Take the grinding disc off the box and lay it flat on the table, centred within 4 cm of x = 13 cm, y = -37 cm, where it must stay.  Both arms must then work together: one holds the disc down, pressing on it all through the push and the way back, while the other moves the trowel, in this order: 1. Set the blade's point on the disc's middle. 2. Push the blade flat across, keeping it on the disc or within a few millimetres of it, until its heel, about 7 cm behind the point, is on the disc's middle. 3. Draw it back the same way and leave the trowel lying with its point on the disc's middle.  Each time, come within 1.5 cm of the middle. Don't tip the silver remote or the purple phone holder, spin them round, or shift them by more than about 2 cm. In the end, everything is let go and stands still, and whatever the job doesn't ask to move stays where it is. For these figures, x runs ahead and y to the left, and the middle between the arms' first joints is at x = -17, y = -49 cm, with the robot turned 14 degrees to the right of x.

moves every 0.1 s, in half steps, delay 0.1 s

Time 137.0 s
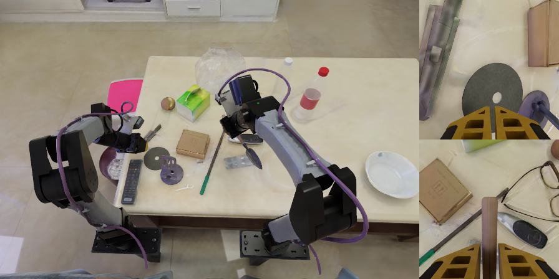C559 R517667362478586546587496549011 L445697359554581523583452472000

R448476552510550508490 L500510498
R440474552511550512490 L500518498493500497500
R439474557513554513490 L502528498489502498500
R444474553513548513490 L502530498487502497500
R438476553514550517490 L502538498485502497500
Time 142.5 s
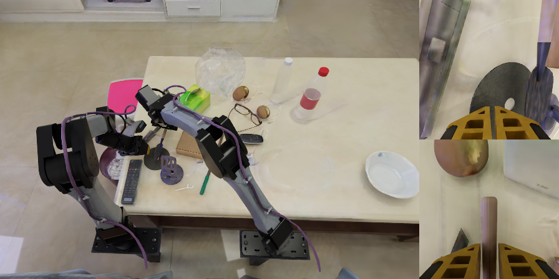C559 R461698390493586551596519481011 L445705359557581514582447477000

R494470511513500520500 L498516500494500501500
R492452512514498526500 L497512503496500501500
R487432515519498531500 L493510506497500503500
R483424516522498534500 L493514506495500505500
R483428516522496534500 L493518504495502505500
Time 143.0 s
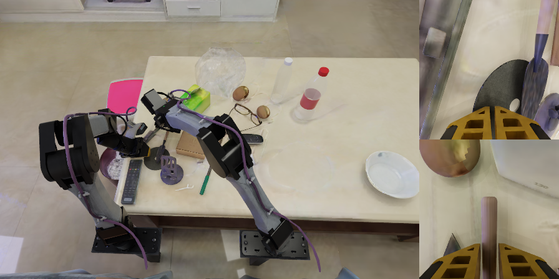C559 R463701390489584554595525481011 L445707358558581510581445480000

R485434516522496534500 L491522504495500507500
R485440516521496530500 L488522503497500507500
R483440516521498528500 L490520502497500507500
R483444518522498524500 L490520500497500507500
R488448519521500520500 L490520500497502507500
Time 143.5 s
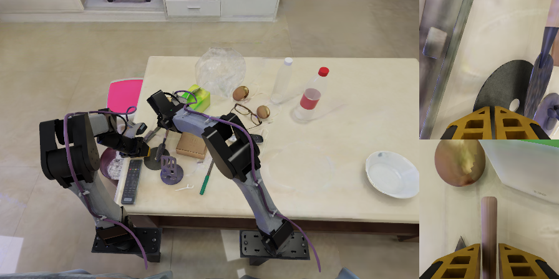C559 R463699391481578559592535483011 L445707358558581510581444481000

R494460520518502515500 L490520500497500507500
R496466521514504509500 L490520502498502509500
R498468521514504507500 L490520502498502509500
R500476518511506506500 L490520502498502509500
R502484518511506504500 L488520503498502509500
